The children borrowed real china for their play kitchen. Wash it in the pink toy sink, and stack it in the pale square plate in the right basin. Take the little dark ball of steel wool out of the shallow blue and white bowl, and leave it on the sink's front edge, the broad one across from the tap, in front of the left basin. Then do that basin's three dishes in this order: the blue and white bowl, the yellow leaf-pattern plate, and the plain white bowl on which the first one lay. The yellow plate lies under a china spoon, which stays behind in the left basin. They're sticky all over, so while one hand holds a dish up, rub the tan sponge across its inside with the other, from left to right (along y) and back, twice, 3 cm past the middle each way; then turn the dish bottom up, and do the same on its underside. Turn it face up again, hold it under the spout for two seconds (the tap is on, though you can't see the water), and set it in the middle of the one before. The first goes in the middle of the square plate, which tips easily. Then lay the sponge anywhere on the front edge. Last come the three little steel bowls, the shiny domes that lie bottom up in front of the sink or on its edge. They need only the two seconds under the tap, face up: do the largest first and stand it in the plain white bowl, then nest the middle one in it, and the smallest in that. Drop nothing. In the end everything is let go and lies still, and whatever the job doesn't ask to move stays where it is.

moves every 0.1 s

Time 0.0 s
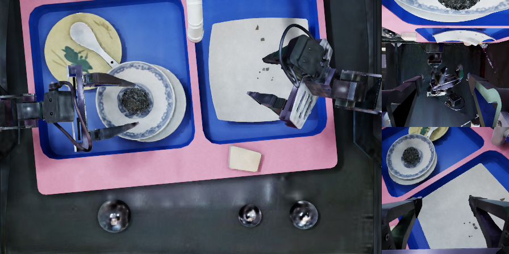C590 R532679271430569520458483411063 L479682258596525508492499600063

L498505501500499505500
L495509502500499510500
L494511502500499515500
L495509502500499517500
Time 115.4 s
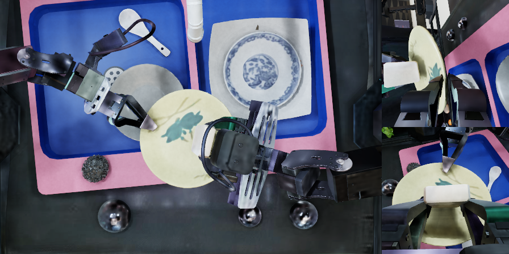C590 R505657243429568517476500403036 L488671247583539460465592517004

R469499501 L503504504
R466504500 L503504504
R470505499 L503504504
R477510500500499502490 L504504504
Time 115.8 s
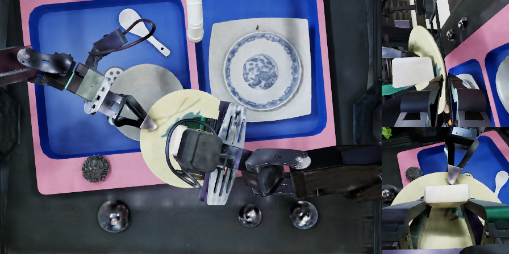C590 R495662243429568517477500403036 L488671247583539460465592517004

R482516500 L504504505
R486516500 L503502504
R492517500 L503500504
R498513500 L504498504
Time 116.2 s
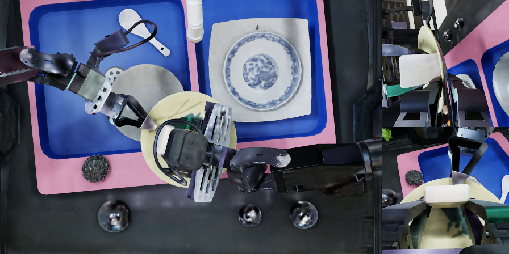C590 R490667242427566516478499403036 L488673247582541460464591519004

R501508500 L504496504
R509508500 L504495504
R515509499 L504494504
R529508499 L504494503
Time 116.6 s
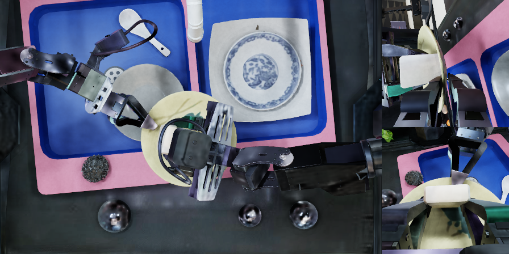C590 R492667243425565516478499402036 L488673248582541461464591519004

R541507498 L504495503
R535509498499501497490 L503495502
R537509496500500497490 L503495501
R541509497500501497490 L503495501
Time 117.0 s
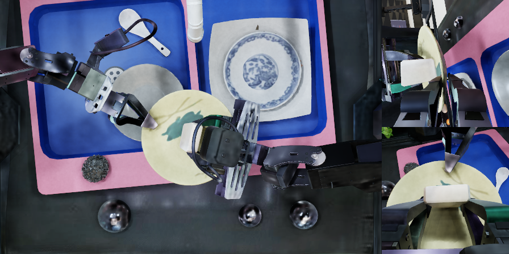C590 R501667243425564516478499402036 L488673248582541461463591519004

R535510496500501496490 L503495501
R528507496500500496490 L503495501
R525505496499500497490 L503495501
R513508497499500497490 L503495501
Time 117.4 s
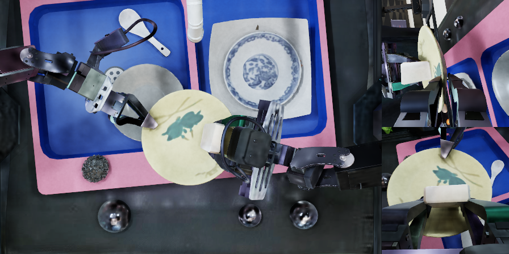C590 R510666243425564517477499403036 L488673248582541461464591519004

R499511496500500497490 L503495501
R481512497500500497490 L503495501
R468509497 L503495501
R472500498 L503496501500500498494
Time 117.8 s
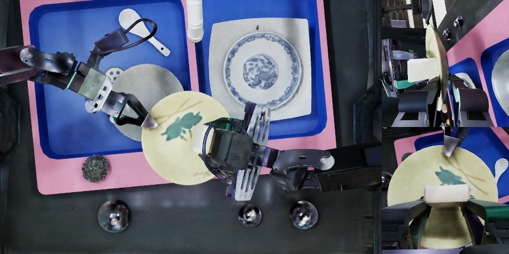C590 R506670242428567517477500403036 L488673248582541461464591519007

R469498500 L504495502500500498493
R464498501 L503495501500500498493
R470497501 L503495501
R477496502 L504493502
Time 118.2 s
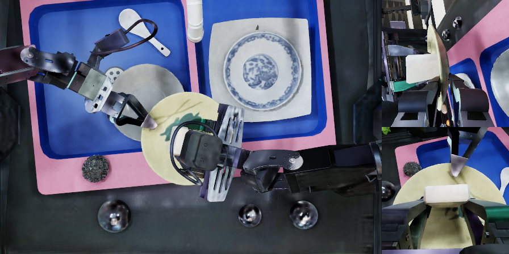C590 R495670242427567517478500403036 L488674248582542460463591520008

R480493501 L505493502
R494499501 L504493501
R507503501 L504493502
R523504501 L505493502
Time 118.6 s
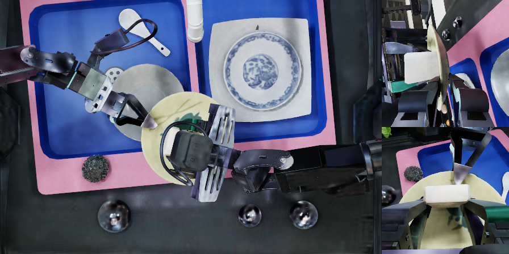C590 R493669242427566516478500402036 L488674248582541461463591519008

R536505500 L504493501
R533507500 L504494501
R534506498 L504494500
R539505497 L504494500
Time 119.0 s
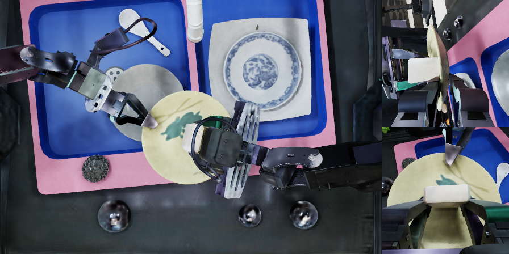C590 R504670243426566517477499403036 L488673248582541461464591518008

R533505497 L503495500
R526502496 L503495501
R522499497 L503495501
R509499497 L503495501
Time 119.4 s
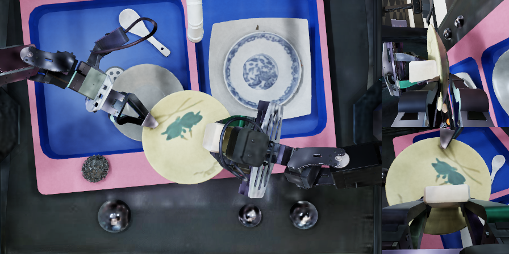C590 R511671243427566517477500403036 L488673248583541461464591518008

R496503496 L502496500
R479503497 L502496500
R466500498 L502496500
R471497499 L503496500
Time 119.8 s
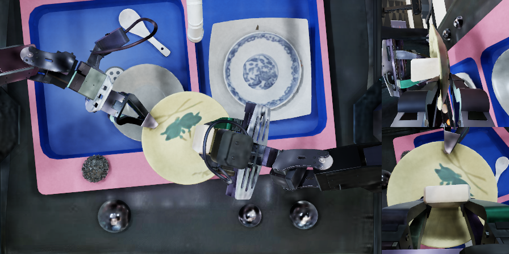C590 R506672243428567517477500403035 L488673248582541461464591519008

R469496499 L503495500
R463494500 L503495500
R469493501 L504494500
R476493501 L504495501
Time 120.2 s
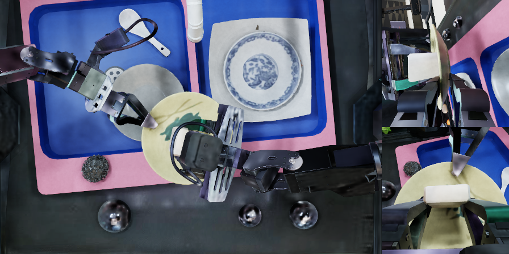C590 R495671242427567516478500402035 L488673248582541460464591520009

R480493502 L504493501
R486493502 L503495501
R493496502 L504494501
R499483502 L504494501
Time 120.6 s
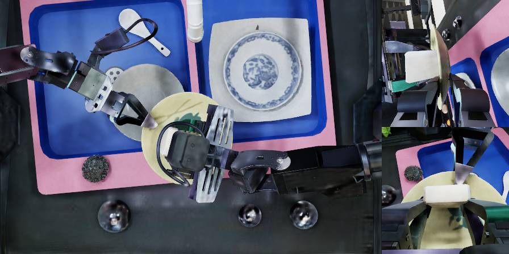C590 R492670242428567516478500403035 L488673248582541460464591520009

R503469502 L504495500
R520461501 L503495501
R536454502499501503490 L502496501
R543460500499500504490 L502498500
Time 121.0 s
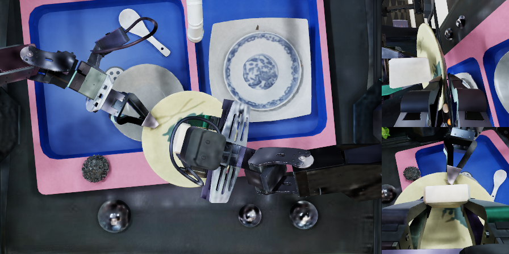C590 R499661244429568518476500403035 L488672248583540461465592518004

R545472496500499503490 L501498500
R544480494
R532485494
R531486495
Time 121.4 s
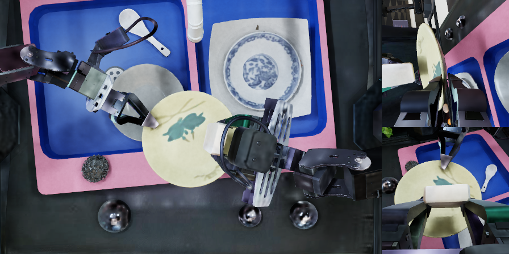C590 R511655243428567518476500403035 L488672248583540461465592518004

R535485496
R541483496
R531487496
R528490496
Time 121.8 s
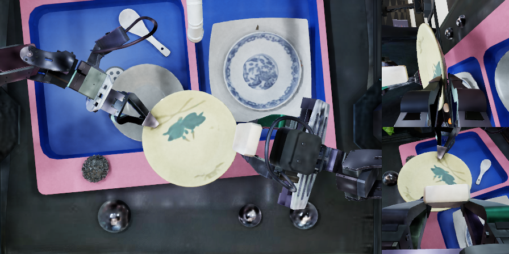C590 R523651243428567518476500403035 L489672248583540461465592518004

R526490497
R526490497
R522491496
R518494496
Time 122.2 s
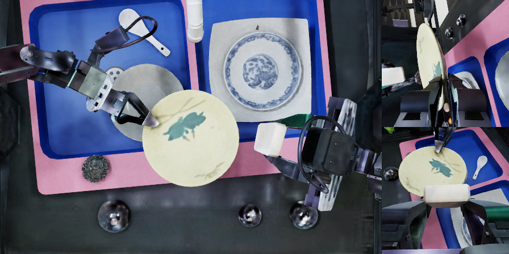C590 R531649243427567518476500403035 L489672248583540461465592519004

R515495497
R512497498500499501490
R511496498
R510497497
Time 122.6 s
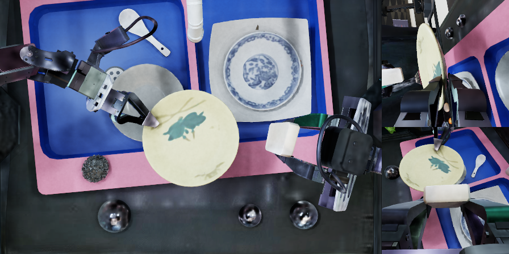C590 R535648243427566518476499403035 L489672248583540461465592519004

R510496497
R509497497
R506497498
R504498498
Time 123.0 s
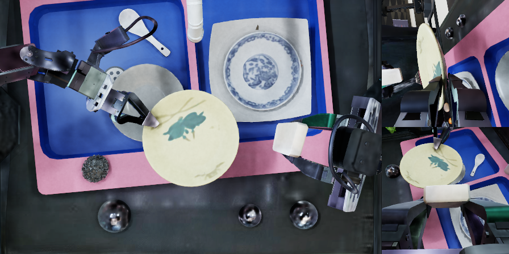C590 R537647243427566517476499403035 L489672248583540461465592519004

R502499497
R501500497
R501499497
R501500497
R501500498
R501500498
R501499497
R500499497
R501499498
R500498497
R500498497
R501499497
R501499497
R500499497
R500499497 L500496500497500495496
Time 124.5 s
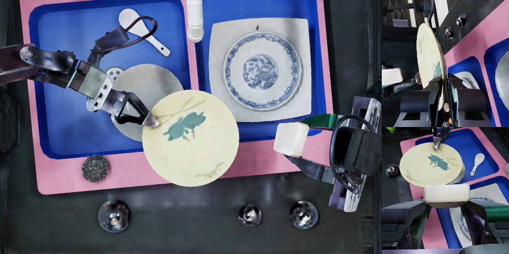C590 R538647243427566518476499403035 L489671248584538461466592519004

R500499497 L500491500494500489496
R500498498 L500488501490499485496
R501499497 L499489504487498483496
R500499498 L499490506486497483496
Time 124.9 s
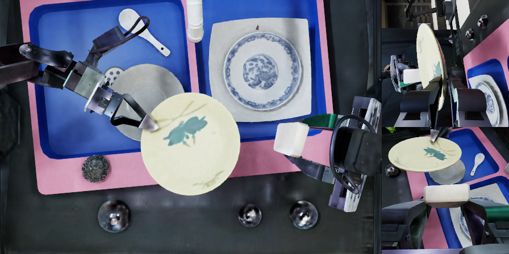C590 R538647243427566518476499403035 L489665247589516457488598512004

R501499497 L499490506486498483496
R500498497 L499488506486498482496
R500499497 L499489505486498482496
R500498497 L498489505486498482496
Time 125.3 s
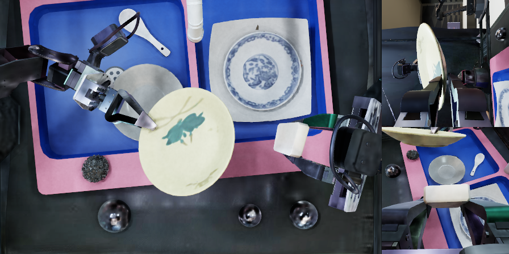C590 R538647243427566518476499403035 L489658248589488457513599499004

R500499497 L498489504487499482496
R501499497 L497488503487499481496
R500499498 L497489501487500481496
R500499498 L497487500487500481496
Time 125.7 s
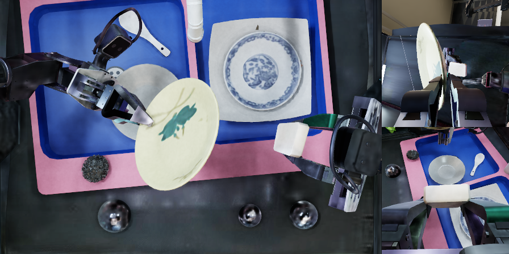C590 R538647243427566518476499403035 L489653249583461461537592486004

R500499498 L499487501488500481496
R501499497 L499485501489500481496
R500498497 L499488501490500483496
R500499497 L498494500477514498496
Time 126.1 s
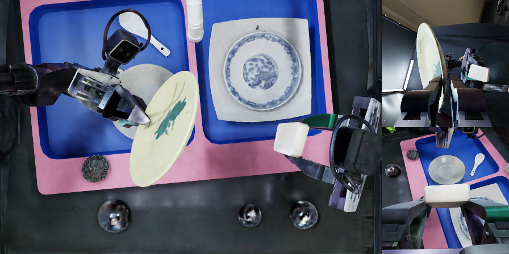C590 R538647243427566518476499403035 L488647249572439467554579472004

R500499497 L499499501465528512496
R500499497 L499502501459536520496
R501499497 L500503501458538522496
R500498497 L500503500458538522496
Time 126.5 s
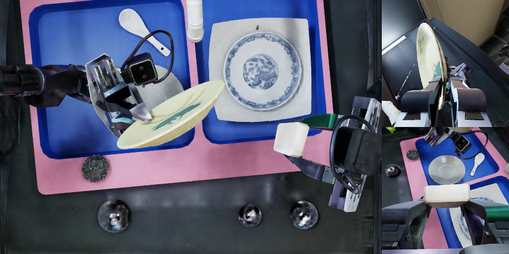C590 R538647243427566518476499403035 L488646250571438466513558420004

R500499497 L500504500458538522496
R500498497 L499504499458538522496
R500499497 L499503500458538522496
R499494498501499502490 L499504500457539522496
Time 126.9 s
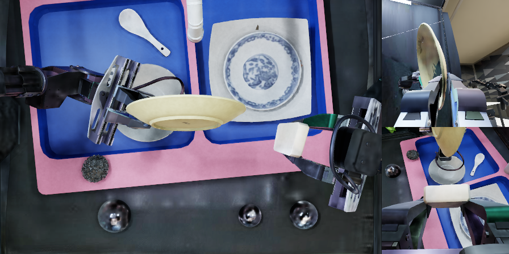C590 R538647243427566518476499403035 L488646250570438465460506409004

R497489497501499503490 L499504500457539522496
R491476497501498506490 L499504499458538522496
R488468497502499507490 L499504500462534520496
R489469497502499507490 L499504500472525515496
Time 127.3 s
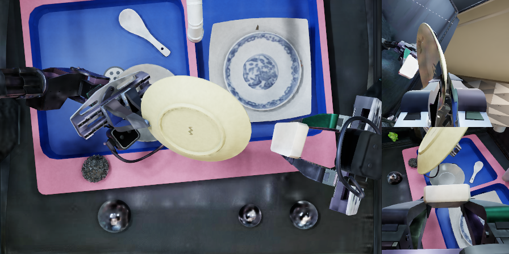C590 R535641244423562519476500403035 L489646250568436464429456445004

R490472498502499507490 L498504501477520513496
R491473497501499507490 L498505501479519512496
R492476496501498506490 L498504500481517511496
R493479495500498505490 L498504500484514510496
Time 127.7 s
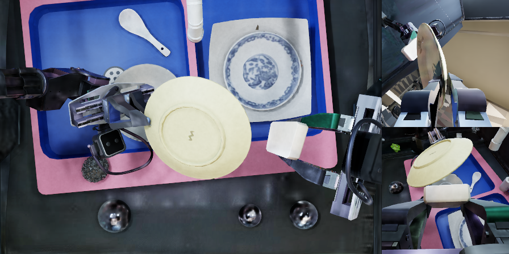C590 R533636244420557520476500403035 L490647251568436464426439470004

R494481496500499504490 L497505500486512508496
R494483497501499504490 L497504499488510507496
R496486497501499503490 L497503500492507505496
R497486497500499503490 L497505500486513509496
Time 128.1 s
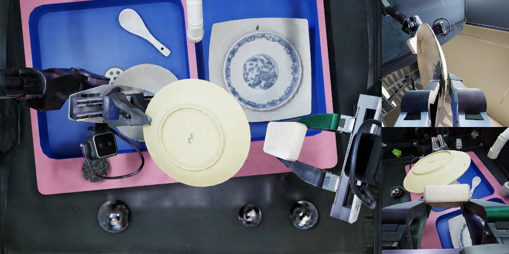C590 R531632244419555520476500403035 L490647250567435464428431489004

R496486496500498503490 L497504500479519512496
R496485496501498504490 L497504501474523514496
R497487497501499503490 L497503501479518512496
R498489497 L497504501488510508496
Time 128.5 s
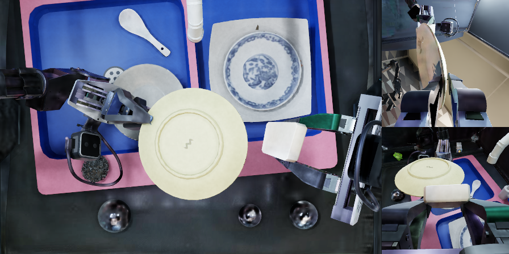C590 R531630244418553520476501403035 L490647250567435464438424522004

R498491496 L497503500495504504496
R499491496 L496502500497502503496
R499492496 L497503500497502503496
R499492496 L497502500497502503496
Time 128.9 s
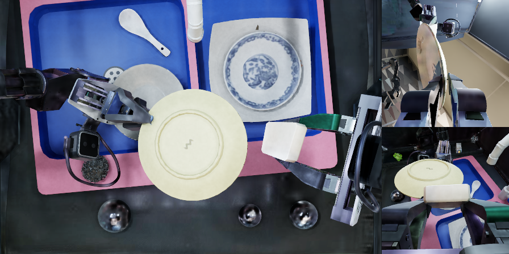C590 R530629244418553521476501403035 L490647250567435464439424524004

R499493496 L497502501497501502496
R499493496 L496502500497502502496
R500493497 L496502500498502502496
R499492496 L496502499498502502496
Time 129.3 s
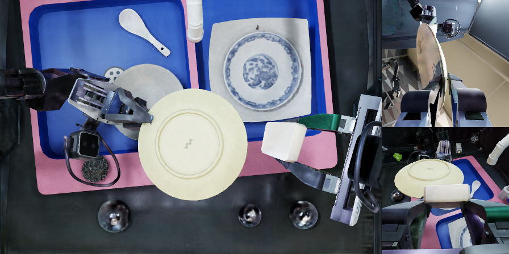C590 R530629244418553521476501403035 L490647250567435464439424524004

R499492496 L496502500498502502496
R499493496 L496502500498501502496
R499494497 L497502501497501502496
R500493497 L497502501497501502496
R500493497 L496502500498502502496
R500494497 L497503499498502502496
